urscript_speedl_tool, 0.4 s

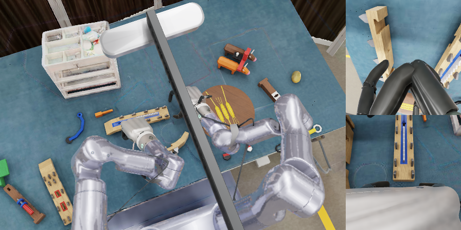R 1 1226 486, -68 71 -20, -28 0 96, 53, tips -16 92 122, -32 131 144, -31 74 86, -43 74 67, -58 71 57. L -104 1184 354, 28 96 -7, -39 18 90, 48, tips 23 90 125, 45 126 144, 34 77 77, 47 83 63, 62 81 51. Camera 1262, 0 94 35, 100 0 0

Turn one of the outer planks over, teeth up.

speedl(in_tool([0.000, 0.000, 0.000, 0.00, 0.00, 0.00]), a=5) # right
rq_move(98) # right
set_thumb([0.000, 0.000, 0.000]) # right
set_index([0.000, 0.000, 0.000]) # right
set_middle([0.000, 0.000, 0.000]) # right
set_ring([0.000, 0.000, 0.000]) # right
set_little([0.000, 0.000, 0.000]) # right
speedl(in_tool([-0.007, -0.026, 0.006, 0.12, 0.14, -0.01]), a=5) # left
rq_move(135) # left
set_thumb([0.000, 0.000, 0.000]) # left
set_index([0.000, 0.000, 0.000]) # left
set_middle([0.000, 0.000, 0.000]) # left
set_ring([0.000, 0.000, 0.000]) # left
set_little([0.000, 0.000, 0.000]) # left
